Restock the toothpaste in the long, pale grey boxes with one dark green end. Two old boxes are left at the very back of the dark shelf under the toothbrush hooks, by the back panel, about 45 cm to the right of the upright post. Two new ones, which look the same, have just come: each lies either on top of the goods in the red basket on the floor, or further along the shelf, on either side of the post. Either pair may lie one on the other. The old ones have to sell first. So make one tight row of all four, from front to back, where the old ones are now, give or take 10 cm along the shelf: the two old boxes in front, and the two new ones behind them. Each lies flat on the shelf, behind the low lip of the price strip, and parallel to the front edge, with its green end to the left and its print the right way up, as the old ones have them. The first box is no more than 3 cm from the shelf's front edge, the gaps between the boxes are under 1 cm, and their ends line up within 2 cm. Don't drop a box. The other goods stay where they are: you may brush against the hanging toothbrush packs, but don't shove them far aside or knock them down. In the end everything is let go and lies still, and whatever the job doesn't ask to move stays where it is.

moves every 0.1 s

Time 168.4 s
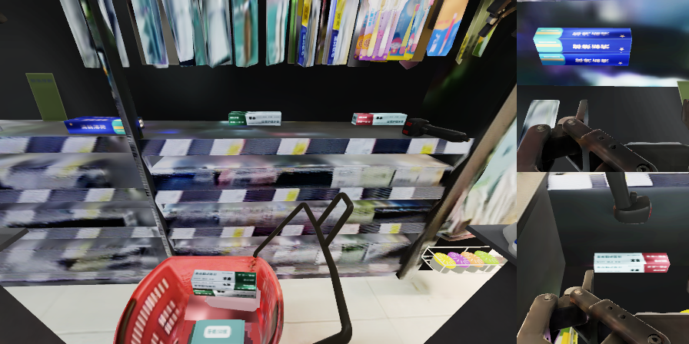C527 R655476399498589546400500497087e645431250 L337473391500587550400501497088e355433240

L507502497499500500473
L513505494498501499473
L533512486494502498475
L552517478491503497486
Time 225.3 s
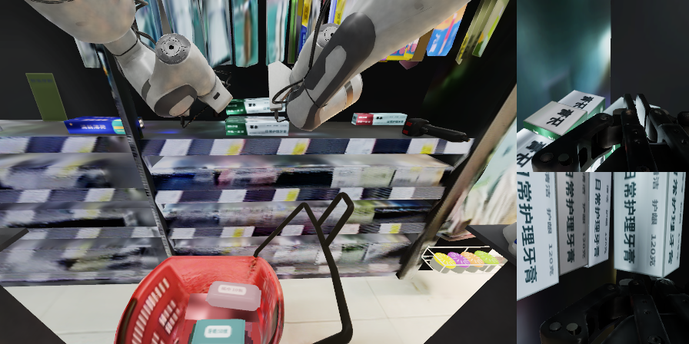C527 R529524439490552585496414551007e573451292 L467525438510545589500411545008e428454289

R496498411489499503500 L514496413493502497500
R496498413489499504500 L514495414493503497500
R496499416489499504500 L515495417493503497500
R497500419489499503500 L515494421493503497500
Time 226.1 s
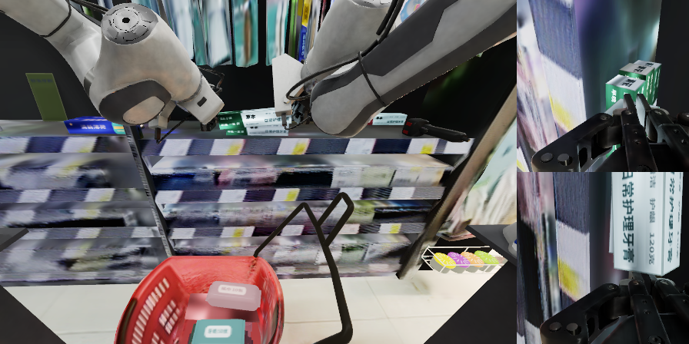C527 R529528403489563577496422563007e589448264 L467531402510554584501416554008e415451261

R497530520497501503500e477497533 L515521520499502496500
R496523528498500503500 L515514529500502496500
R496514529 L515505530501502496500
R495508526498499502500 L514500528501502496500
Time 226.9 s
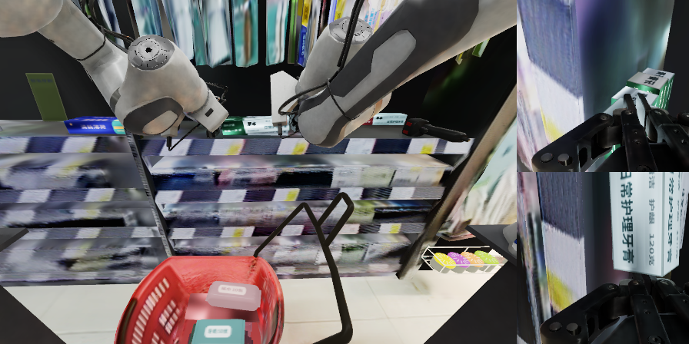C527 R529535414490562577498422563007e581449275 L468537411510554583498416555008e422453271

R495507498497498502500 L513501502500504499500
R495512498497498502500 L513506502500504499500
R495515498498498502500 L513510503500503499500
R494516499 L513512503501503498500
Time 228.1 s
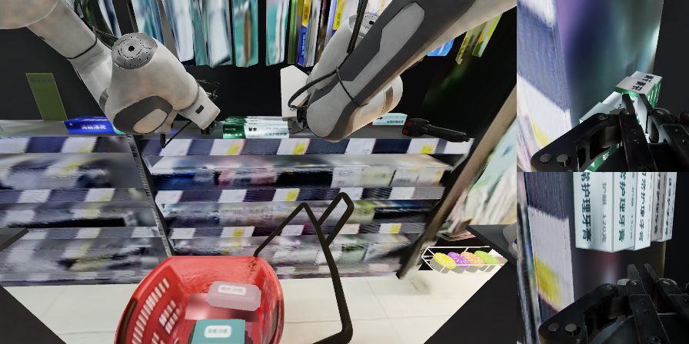C527 R534529415486561578499421562015e584441279 L464531412514552585497415552016e420448272

R510461468491500498540e540486455 L492455471488499501540
R504469463492500497540e536498451 L498464465487500502540
R506482469494501497540 L497479470489500502540
R512490480497503496540 L494489478491500503540
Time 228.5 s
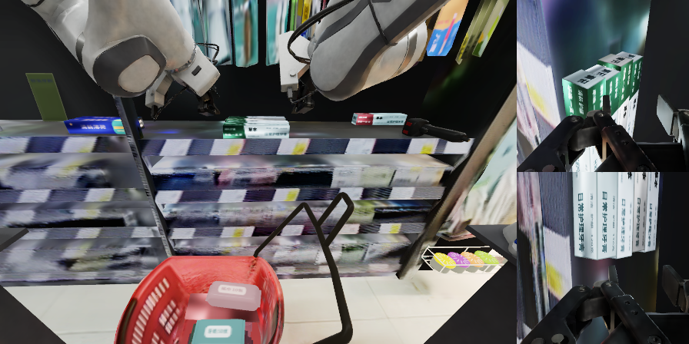C527 R528517404482567572497426568051e594437269 L468518404516558580497420559053e410438266

R520498493499504496533 L489498489494499503532
R524503501500505496523 L486502497496498503522
R525506504500505496514 L485504500497498502513
R525508504499505496505 L485504501497499502500e493490504
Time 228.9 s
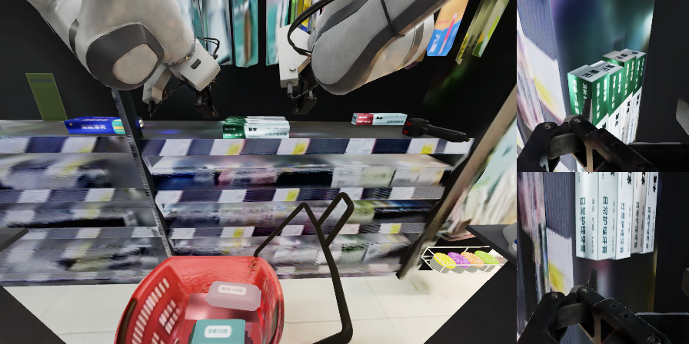C527 R528516403482567572496426567079e595438266 L469517402515560579497421561080e407436264

R524508503499505497500 L486503501497499502500e493490504
R523508503499505497500 L486503501497499502500
R519506502500504497500 L489502499497499501500
R512503500500503498500 L493502498
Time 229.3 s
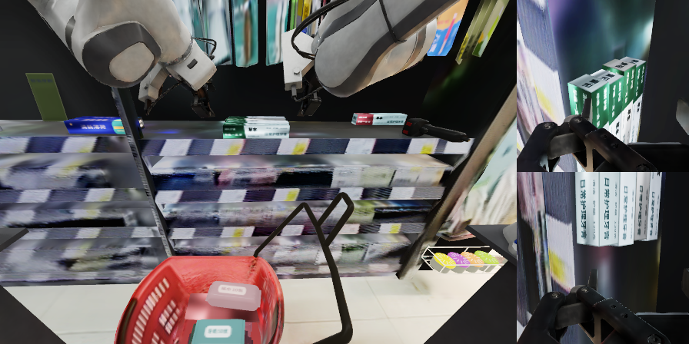C527 R533517404486568572498427568079e595439265 L466518403513561578498422562080e406435265

R506501498 L498501497
R501500498 L500501497
hold
hold
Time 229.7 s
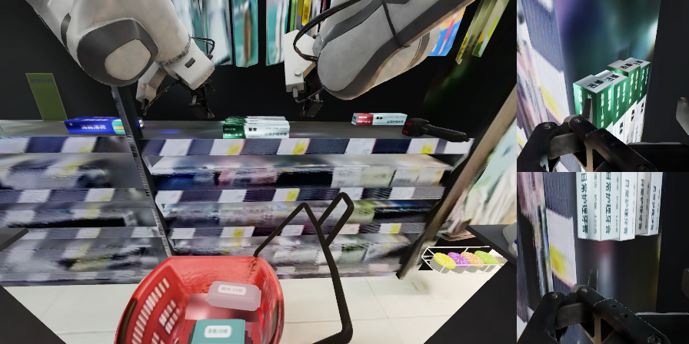C527 R534517403488568573498427568079e595441263 L465518402514563577498423564080e405434266

L500499501
L500499502
L500499502
L500499502
L500499502
L500499502
L500499502
L500499502
L500499502
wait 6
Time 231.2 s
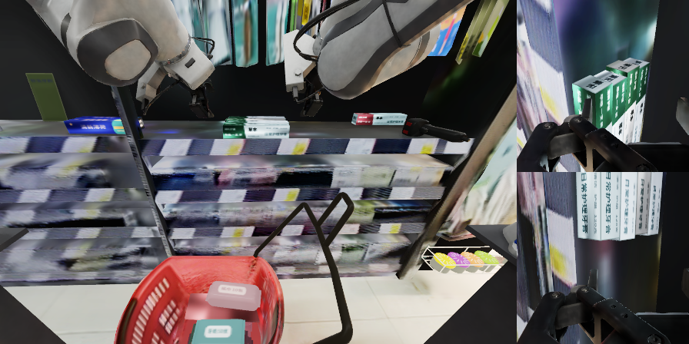C527 R534517404488568572498427568079e596440264 L465518402514562577499422563080e405434265

hold
hold
hold
hold
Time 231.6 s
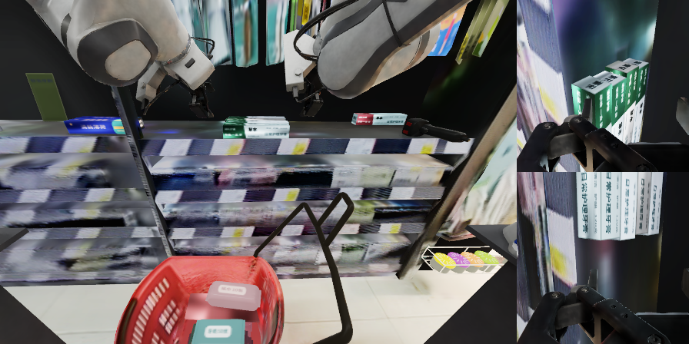C527 R534518404488568572498427568079e596440264 L465518402513562577499422563080e406434265

done
